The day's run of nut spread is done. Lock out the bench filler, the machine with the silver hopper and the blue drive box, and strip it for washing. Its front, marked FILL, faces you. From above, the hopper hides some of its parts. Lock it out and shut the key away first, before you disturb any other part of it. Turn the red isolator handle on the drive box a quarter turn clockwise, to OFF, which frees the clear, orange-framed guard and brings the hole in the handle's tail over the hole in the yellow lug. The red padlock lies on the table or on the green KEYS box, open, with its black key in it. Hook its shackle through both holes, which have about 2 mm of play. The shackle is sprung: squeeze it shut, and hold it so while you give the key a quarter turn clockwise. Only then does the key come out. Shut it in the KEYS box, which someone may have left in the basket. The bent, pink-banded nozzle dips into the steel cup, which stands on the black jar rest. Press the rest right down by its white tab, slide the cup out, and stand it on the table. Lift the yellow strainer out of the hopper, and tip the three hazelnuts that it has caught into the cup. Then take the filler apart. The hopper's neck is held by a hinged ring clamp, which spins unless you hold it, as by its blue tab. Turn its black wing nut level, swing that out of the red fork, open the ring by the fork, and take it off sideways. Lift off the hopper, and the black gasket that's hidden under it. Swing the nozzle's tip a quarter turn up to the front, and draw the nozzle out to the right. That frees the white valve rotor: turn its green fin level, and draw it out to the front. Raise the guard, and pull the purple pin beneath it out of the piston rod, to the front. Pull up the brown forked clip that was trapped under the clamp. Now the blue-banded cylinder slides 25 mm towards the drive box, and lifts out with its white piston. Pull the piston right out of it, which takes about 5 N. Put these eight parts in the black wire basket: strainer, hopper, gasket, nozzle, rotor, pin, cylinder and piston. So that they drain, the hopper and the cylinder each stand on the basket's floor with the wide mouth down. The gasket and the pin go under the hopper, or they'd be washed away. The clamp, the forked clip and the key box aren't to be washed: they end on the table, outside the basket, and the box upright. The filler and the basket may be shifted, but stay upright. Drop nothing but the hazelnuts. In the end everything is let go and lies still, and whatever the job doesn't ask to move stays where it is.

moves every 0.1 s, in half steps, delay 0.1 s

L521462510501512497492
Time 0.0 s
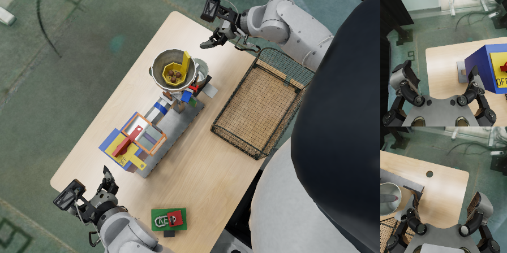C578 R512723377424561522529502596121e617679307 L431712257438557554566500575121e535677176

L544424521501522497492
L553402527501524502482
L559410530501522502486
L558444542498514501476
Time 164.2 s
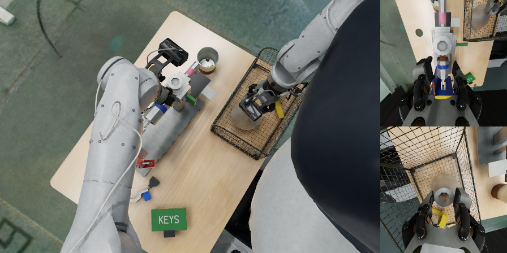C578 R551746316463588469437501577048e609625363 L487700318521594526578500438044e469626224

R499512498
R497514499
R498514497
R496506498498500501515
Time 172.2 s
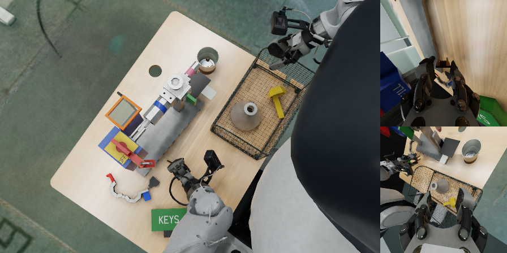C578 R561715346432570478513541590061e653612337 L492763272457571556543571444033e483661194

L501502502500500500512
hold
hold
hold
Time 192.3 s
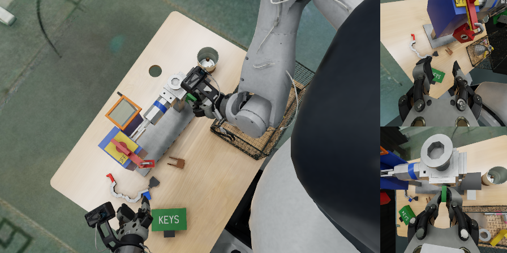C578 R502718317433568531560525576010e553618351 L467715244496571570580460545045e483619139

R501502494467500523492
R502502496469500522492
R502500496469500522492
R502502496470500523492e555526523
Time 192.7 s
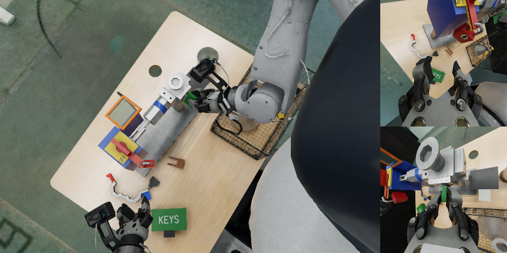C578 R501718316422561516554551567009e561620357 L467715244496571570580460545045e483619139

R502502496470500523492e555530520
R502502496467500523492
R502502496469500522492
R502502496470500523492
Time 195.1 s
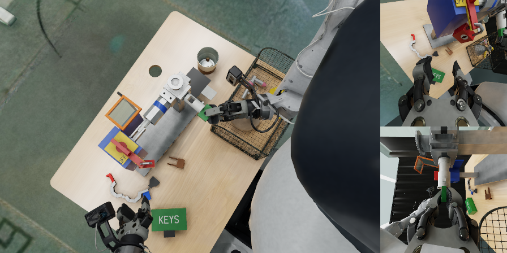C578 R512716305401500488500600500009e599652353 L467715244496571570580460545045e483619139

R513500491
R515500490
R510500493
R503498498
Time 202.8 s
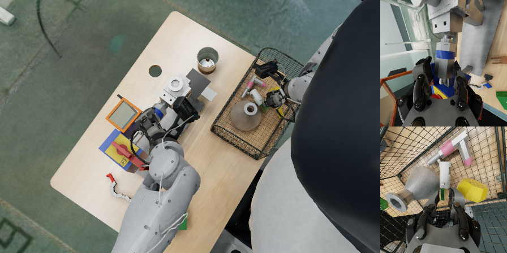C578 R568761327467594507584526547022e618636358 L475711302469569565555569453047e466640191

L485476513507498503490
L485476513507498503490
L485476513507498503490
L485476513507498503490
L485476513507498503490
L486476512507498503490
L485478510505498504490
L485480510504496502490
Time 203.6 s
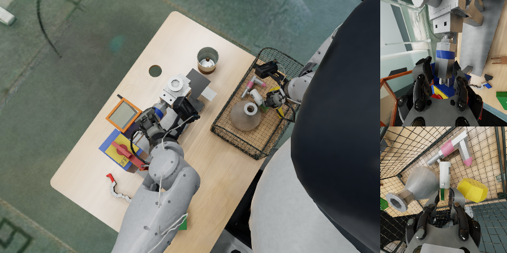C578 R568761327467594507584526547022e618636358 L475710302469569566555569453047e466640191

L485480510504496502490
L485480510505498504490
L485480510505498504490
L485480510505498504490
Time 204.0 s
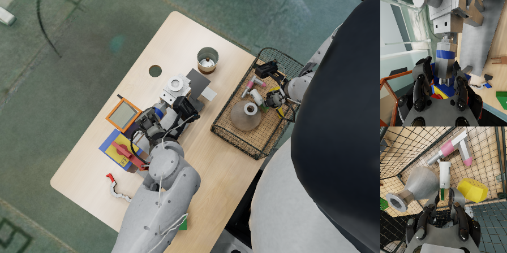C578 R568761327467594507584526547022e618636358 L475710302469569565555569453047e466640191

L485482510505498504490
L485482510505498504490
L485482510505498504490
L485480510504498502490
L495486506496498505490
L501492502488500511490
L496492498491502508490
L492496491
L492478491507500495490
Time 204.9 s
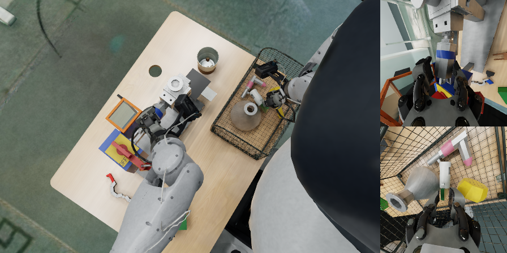C578 R568761327467594507584526547022e618636358 L474709302466571562552569450047e466639193

L503464493510500490490
L510478493506502491490
L508498494
L508510494
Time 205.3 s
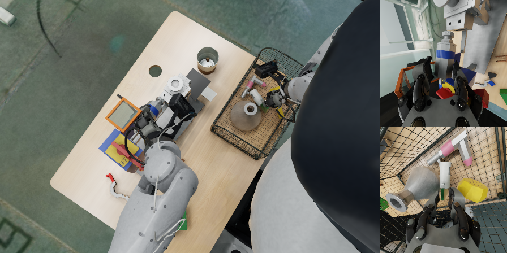C578 R568761327467594507584526547022e618636358 L473702301468567566555571455047e465637188

L509510496
L509510496
L508510494
L508510494
L509510496
L508510494
L508510494
L508510494
L508510494
L508510494
L508508494
L507508495
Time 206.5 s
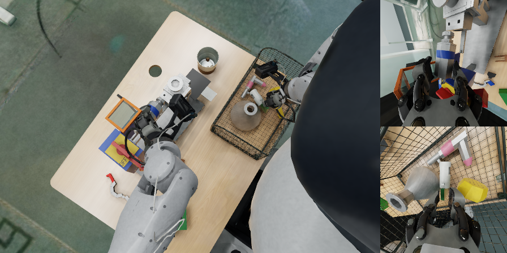C578 R568761327467594507584526547022e618636358 L473703301468568566555570454047e465637188

L505506497
L503504498
L503504498
L503504498
L503504498
L503504498
L503504498
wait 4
R500470500 L522486490493500490490
R499440498498500501500 L544474479486498480490
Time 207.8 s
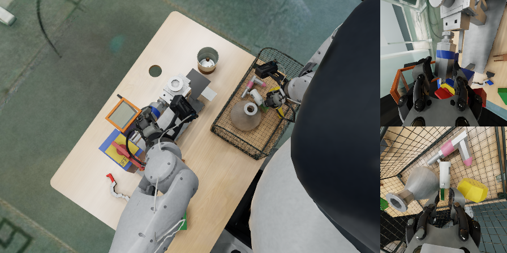C578 R568760326467594507584526547022e618635358 L475704300470570565556568453047e465637188

R497442502 L537464487491498484490
R486444500489504505505 L535462488491498484490
R473438492480504509505 L544464479488498479490
R471448500485504510500 L535466488493500483490
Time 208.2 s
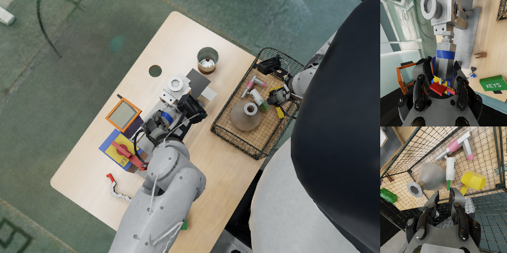C578 R567749324465594501584531545024e624627358 L484699295480580557566554448047e464635188

R467446498484506511507 L538462488492498481490
R460436488473508514506 L550458480487496475490
R453428489470508516509 L563448488490496471490e500500510
R455430495471508515506 L566450493491496470490e500504514
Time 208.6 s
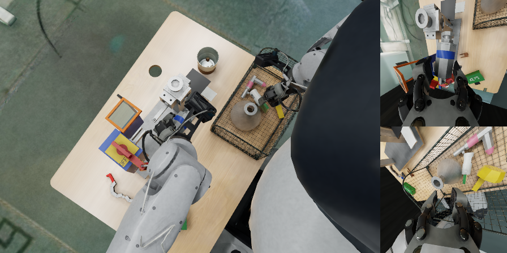C578 R560737321457589486582545535032e631620356 L494692291493587550575538445047e463634189

R455434492471508515509 L570476496494492470490
R455438492471510515506 L570502493493486473490
R472462498482506510500 L548510491495490482490
R472462498482504510506 L520502498498498494490
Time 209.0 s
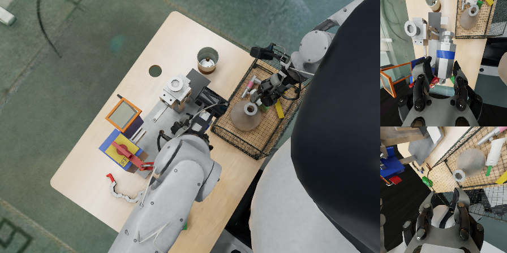C578 R552725317448580470579559519042e635615354 L507689289507589545584519449047e464636191

R465452488475506513506 L501498504
R456446489471508515509 L499498503e493482505
R456448489469508514507 L498498504e491478504
R456452489469508514509 L494498502
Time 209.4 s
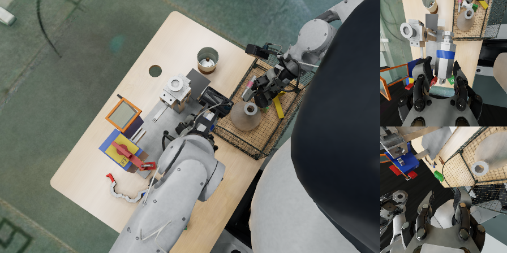C578 R544715314440568458574568503051e636615354 L509689289508589544584518449047e464636192

R455454487470508516506 L496500501
R457458486471508515505
R458460485470506513500
R457462483469506514500
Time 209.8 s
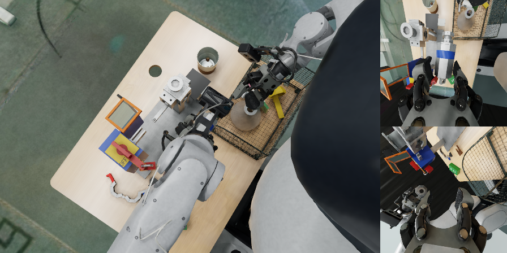C578 R535705310430550448566573483059e633616355 L509689289508589544584518449047e464634193

R455466485469506514500 Le496486501
R475482488481504508500 Le494484502
R480488489485502506500
R478484489481504508500
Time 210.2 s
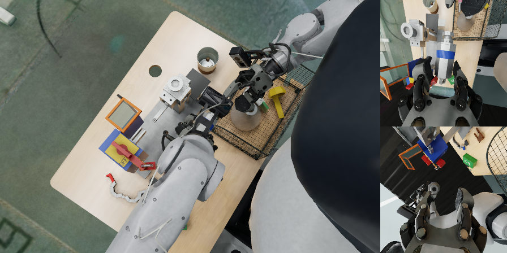C578 R528698308425534443558574467059e629620357 L509689289508589545584518449047e463633193

R475486488481504508500
R487494492488502504500
R490496492491502504500
R488494494491502504500
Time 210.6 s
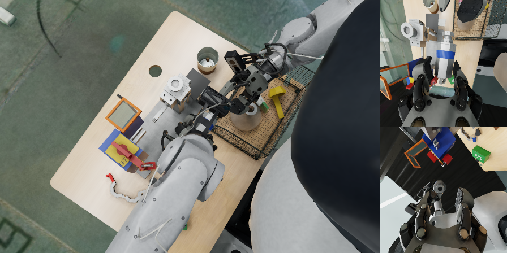C578 R524695306422523442553573457059e626623358 L509689289508589545584518449047e463632193

R488496494489502502500
R489496495491502504500e496518498 Le496488501
R489496495491502504500e496518498 Le496486501
R491498494489502502500
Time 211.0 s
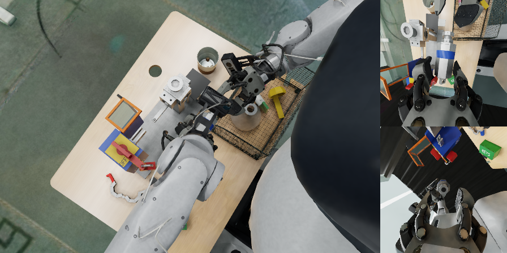C578 R521693305420517442550571451059e624625359 L509689289508589545584518449047e463631193

R491498494494500502500
R493498497
hold
hold
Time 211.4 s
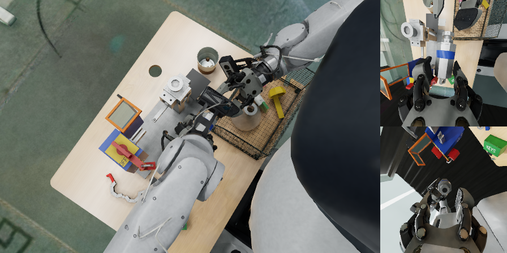C578 R520693304420514442549570449059e623627359 L509689289508589545584518449047e462631193

hold
R486498487
R477496474498500501500
R476490468
R484492477
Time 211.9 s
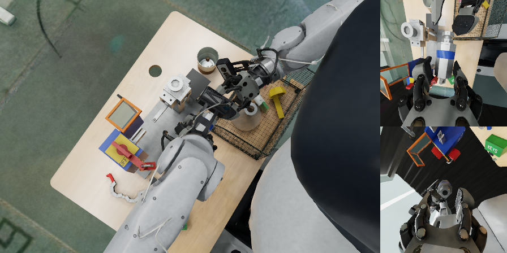C578 R517692301420513442549570448059e621628359 L509689289508589545584518449047e462631193

R486494480
R488494482
R490494482
R495496489
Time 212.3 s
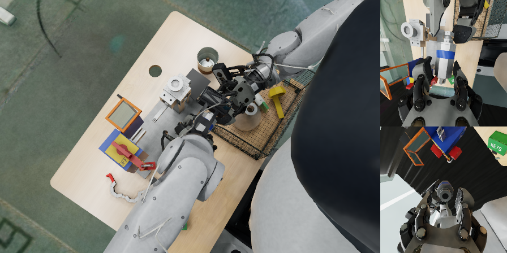C578 R515691298420513442549570448059e619630359 L509689289508589545584518449047e462631193

R493496490
R492496488
R491494487
R494496487
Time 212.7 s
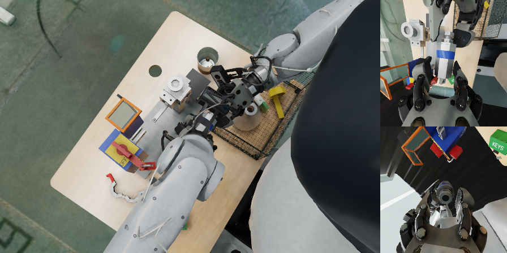C578 R513691296420513442549570448059e618631360 L509689289508589545584518449047e462631193

R497498492501500502460
R499498496500500500460
R501498497498500501460
R499496498498500501460
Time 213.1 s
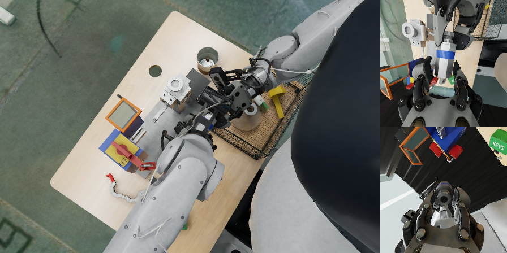C578 R513691295420513442549570448044e617631360 L508689289508589545584518450047e462630193

R499496498498500501460
R499496498500500500460
hold
hold
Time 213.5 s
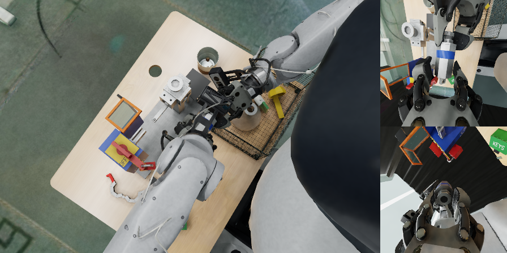C578 R513691295420513442549570448044e617631360 L508689289508589545584518450047e462630193

hold
hold
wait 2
L500500500500500500514
L500500500500500500514
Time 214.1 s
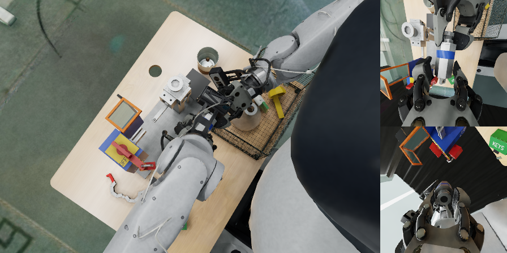C578 R513691295420514442549570448044e617631360 L508689289508589545584518450047e462630193

L500500500500500500512
R501504502
R501504502
R501504502
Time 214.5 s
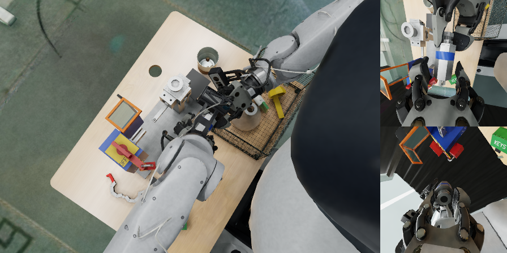C578 R512690294420513442549570448044e617631360 L508689289508589545584518449059e462630192

R501504502
R501504502 L496474488501500497500
L495450475501500494500
L482454478506496484500
L478476486505492472500
L474492487505488465493
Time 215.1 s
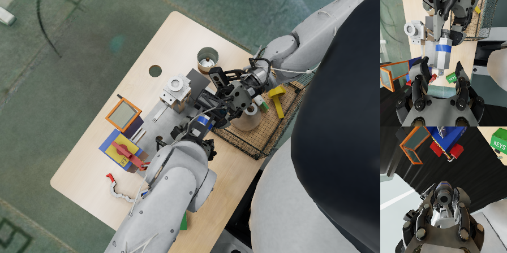C578 R512690295420513442549570448044e617631360 L508682285516587546586511450059e462628186

L476496490506488467493
L476500487506488467491
L479500488508490465494
L478504489508488465492
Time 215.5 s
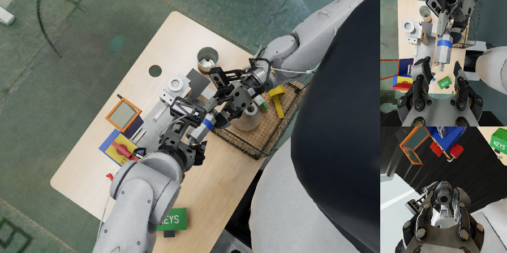C578 R512690295420513442549570448044e617631360 L505681283534579551589491455050e464629174

L479506490506488467494
L482508488506490467492
L483510490508490465494
L485514489507488464491
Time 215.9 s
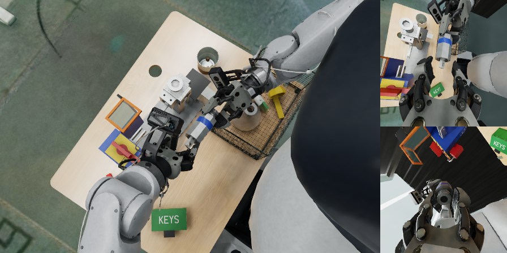C578 R512690295420513442549570448044e617631360 L502681281549566557587472459041e467630166

L485514489505488465494
L488516489506488467493
L490516490504490468500e517524486
L493514493501492480500
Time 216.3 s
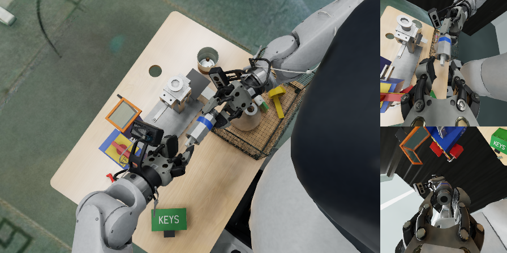C578 R512690295420513442549570448044e617631360 L501683279559549564580453462032e470632162

L492508496501492480500
L497504495504492471500
L494510495501494477500
L495510493497494478500
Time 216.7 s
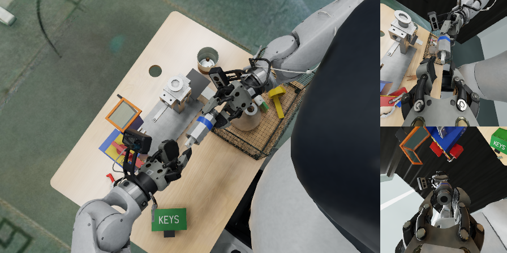C578 R512690295420513442549570448044e617631360 L500685277564538567573441465030e472635161

L497504492497494471500
L497508492496496481500
L499508498498498494500
hold
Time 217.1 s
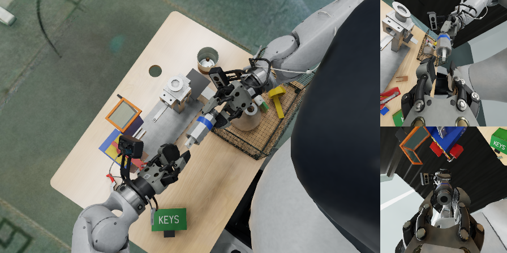C578 R512690295420513442549570448044e617631360 L499686276567530568564431468030e473637161

hold
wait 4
L507500510
L511500516
L512500518500498500500
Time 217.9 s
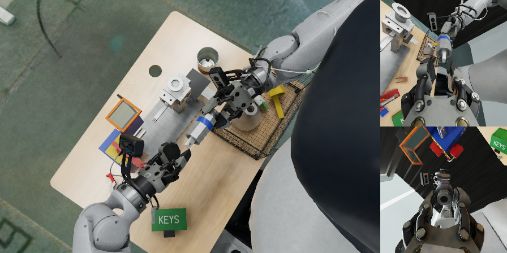C578 R512690295420513442549570448044e617631360 L500686277566530569564430468030e473638162

L511498516
L511498512
L510500510
L510502510
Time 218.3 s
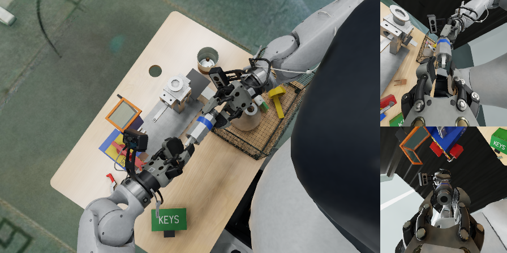C578 R512690295420513442549570448044e617631360 L502686280566529569564430468030e472639163

L511502512
L508502509
L505502504500500500469
L501502502499500498469
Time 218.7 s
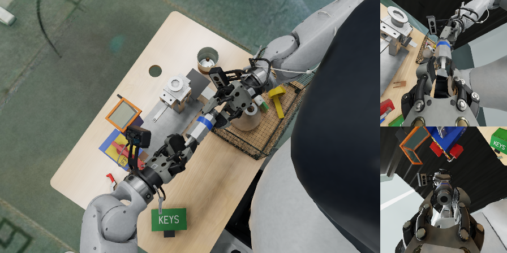C578 R512690295420513442549570448044e617631360 L503686282566529569564431468024e472640165

L501502502499500498481
L500500500498500501492
L502500499498500501492
L502500499500500500492
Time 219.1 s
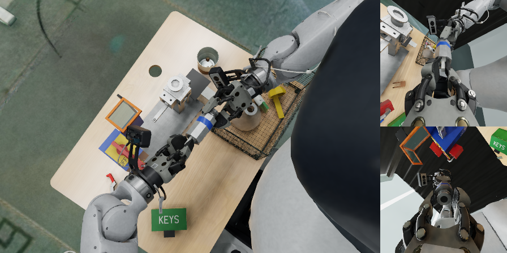C578 R512691295420513442549570448044e617631360 L503686282566529569564430469008e472640165

hold
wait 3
R507502510 L493498490
R514504520 L486496480
R518510529 L480496475
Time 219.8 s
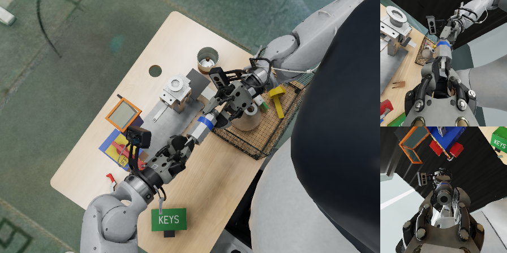C578 R513690294420512441549570448044e618631360 L504685281567528569563430467008e472639164

R519516538 L471500472
R516514533 L476498475
R512510528 L479496480
R511510524 L483498485
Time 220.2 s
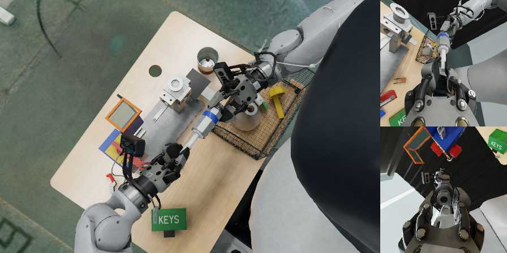C578 R516691299420512441549570448044e620629359 L500685276566529569563430468008e473637161

R507508517 L487498492
R507506514 L490498492
R507504514 L489496491
R508506519 L485496489
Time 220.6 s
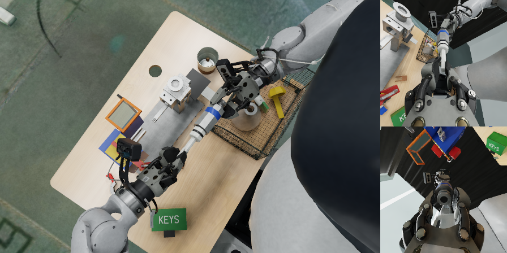C578 R518692302420512441549570448044e621628359 L499685274566529569564430468008e473636160

R510506518 L485496489
R506506513 L488496494
R503506508 L493498497
R501504504 L496498501
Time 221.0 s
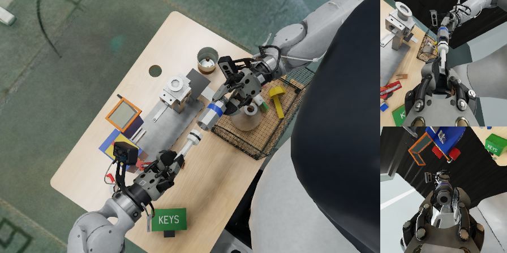C578 R519692304420513441549570448044e622627359 L497684272566529569564430469008e473635158

R501502504 L496498501
R499502503
hold
R501502504
R501502504
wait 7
R518516512508506487490
R535530527516510474490
R547532533520512469490
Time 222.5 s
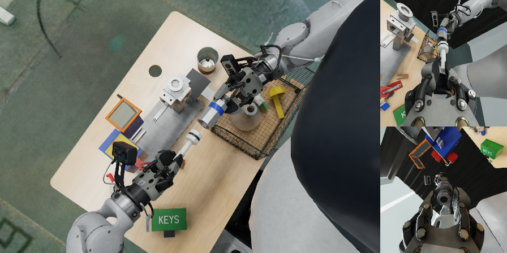C578 R522695306419520444552568449044e625625358 L497684272566529569564430468008e473635158

R544528535520512469490
R545528534520512469490
R544528535520512469490
R544528535520510469490
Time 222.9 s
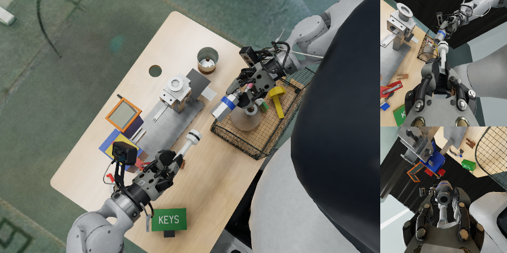C578 R531703313423546456564561454044e633617355 L497684272566529569564430468008e473635158

R541528535521510471490
R541528535521512471490
R542528532520512472490
R542528532518512470490
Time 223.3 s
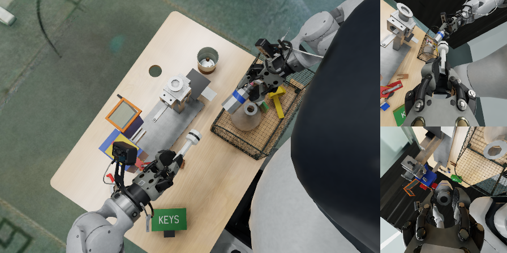C578 R541710320433568470573552456044e638611352 L497684272566529569564430468008e473635158

R544530533520510469490
R542528532520510469490
R542528532520510469490
R540528530518510470490
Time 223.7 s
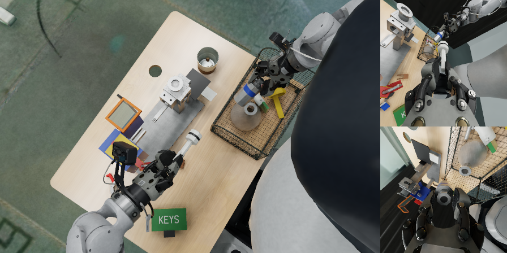C578 R551717327450586486581540457043e639610351 L497684272566529569564430468008e473635158

R539528529520510472490
R539530529520510472490
R540532526518510470490
R540532526519510468490
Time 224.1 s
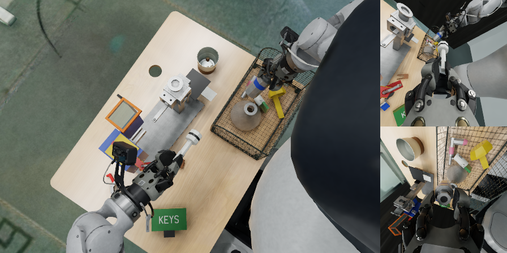C578 R560724335469595503584528454043e637612353 L497684272566529569564430468008e473635158

R541534528519510468490
R540534526518510470490
R542534529517510469490
R539530524517508471490
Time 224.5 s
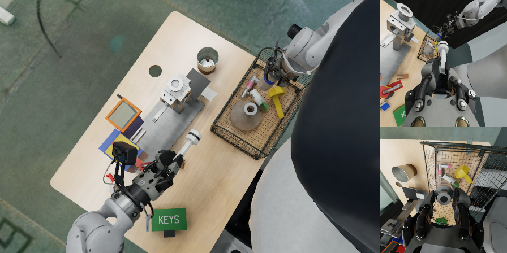C578 R570730341493598518585515450043e630619356 L497684272566529569564430468008e473635158

R530526523515506475490
R525522515511506480490
R511514509508502490490
R510512508506502491490
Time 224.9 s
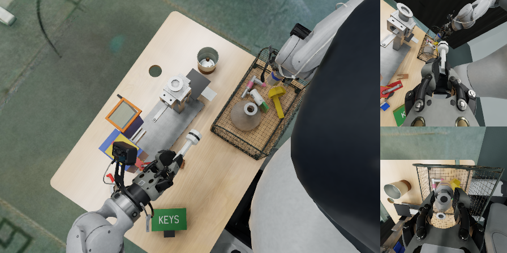C578 R576735346510596527584506447043e624625358 L497684272566529569564430468008e473635158

R514510510506504491490
R512510511506504491490e493520497
R513510508506502491490e495520496
R512510506504502492490
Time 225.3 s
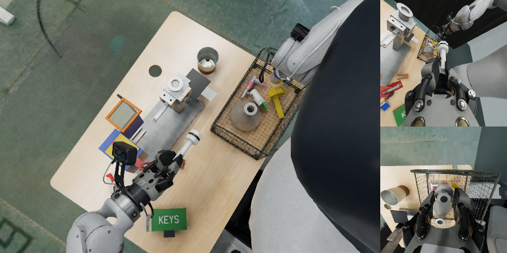C578 R578737348516594531583503445043e622628359 L497684272566529569564430468008e473635158

R512510504504502492490
R508508509504502492490
R506506505503502493490
R502502503
